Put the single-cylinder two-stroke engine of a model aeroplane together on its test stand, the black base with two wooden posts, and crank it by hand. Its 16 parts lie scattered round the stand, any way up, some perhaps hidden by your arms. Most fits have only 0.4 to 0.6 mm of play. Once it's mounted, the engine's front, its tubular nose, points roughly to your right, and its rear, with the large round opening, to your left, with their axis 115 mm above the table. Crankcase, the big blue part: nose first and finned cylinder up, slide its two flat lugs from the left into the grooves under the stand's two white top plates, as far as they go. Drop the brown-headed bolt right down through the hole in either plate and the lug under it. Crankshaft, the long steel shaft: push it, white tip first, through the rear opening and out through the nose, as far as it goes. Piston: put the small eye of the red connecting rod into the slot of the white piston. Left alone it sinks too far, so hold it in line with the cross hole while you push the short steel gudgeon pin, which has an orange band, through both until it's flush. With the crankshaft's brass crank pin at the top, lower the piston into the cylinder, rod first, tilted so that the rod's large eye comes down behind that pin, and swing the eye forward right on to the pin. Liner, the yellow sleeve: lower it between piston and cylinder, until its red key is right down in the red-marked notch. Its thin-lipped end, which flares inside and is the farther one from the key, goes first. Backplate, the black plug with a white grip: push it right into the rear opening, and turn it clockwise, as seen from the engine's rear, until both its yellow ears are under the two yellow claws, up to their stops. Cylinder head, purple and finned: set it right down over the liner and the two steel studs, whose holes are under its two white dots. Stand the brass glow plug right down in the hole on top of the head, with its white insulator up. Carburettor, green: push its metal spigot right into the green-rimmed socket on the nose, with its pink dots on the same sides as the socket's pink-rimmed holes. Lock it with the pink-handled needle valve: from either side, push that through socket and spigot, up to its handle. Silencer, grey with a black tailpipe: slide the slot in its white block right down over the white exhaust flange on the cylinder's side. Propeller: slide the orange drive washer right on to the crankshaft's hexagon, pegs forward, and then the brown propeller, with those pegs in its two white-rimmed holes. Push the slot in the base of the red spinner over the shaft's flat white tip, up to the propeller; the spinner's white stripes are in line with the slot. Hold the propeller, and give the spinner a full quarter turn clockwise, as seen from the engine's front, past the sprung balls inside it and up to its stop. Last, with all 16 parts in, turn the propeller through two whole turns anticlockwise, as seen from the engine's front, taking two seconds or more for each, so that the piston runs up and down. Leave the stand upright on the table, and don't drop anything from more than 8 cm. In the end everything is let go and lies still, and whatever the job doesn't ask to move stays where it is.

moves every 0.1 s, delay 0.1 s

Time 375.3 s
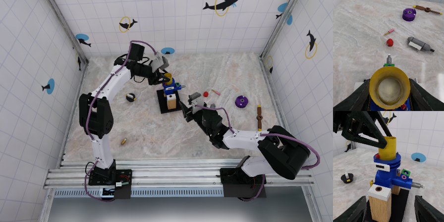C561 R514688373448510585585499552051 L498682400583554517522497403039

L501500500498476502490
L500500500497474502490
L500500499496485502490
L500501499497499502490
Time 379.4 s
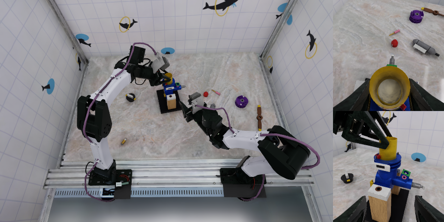C561 R514688373448510585585499552051 L498682401581554523529496404039

L499492496503501497490
L499490497503501498490
L499488497503501498490
L499486497503501498490
L499484497503501498490
L499482497504501498490
L500479497504501498490
L500479497504501497490
L500479497504501497490
L500479497504501498490
L500479497504501498490
L500479497504501497490
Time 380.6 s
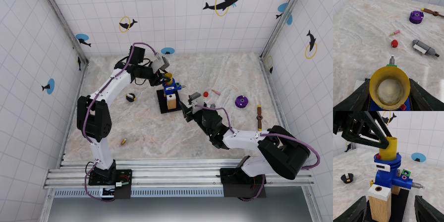C561 R514688373448510585585499552051 L498682401581553523530496405039

L500480498504501497490
L500480498504501497490
L500480498504501497490
L500479499505498497490
L500479501506495497490
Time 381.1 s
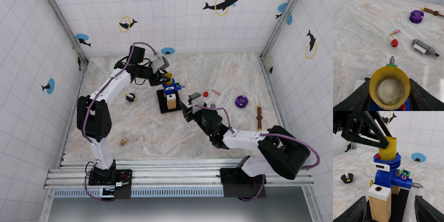C561 R514688373448510585585499552051 L498682401581554523530495405039

L500479501506493497490
L500480501506491496490
L500480501506490496490
L501480501506490495490
